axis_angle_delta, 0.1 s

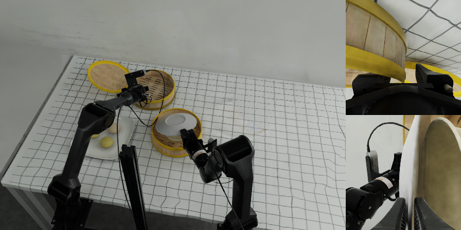R 332 -62 125, 82 56 -15, -12 -9 -99, 6. L 577 230 50, 63 39 -67, -53 85 0, 40. Camera -411 -153 1137, 63 11 -77, 18 -98 0

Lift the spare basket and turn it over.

right position: -0.6 -0.5 -2.5; rotation: -0.52 0.86 0.01 5.7; gripper: 0.3
left position: 0.0 0.0 0.0; gripper: 4.0
